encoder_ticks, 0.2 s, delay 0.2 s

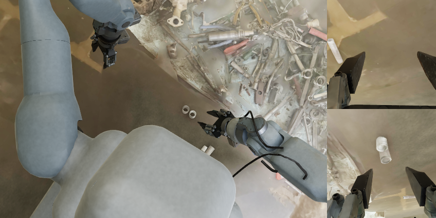R joints -5 49 -84 96 -129 17 8, 301 -4 110, 2 58 -81, -98 18 11, 47. L joints -38 -53 139 -92 -119 39 -2, 283 398 152, -31 17 -94, -46 -89 0, 69. Camera 55 8 1467, 15 9 -99, 52 -85 0
1991,2600,1093,3139,576,2240,2144,47,1611,1445,3632,1005,697,2489,2021,69

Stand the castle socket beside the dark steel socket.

1823,2527,1195,3334,845,2314,1689,54,1611,1445,3632,1005,697,2489,2021,70
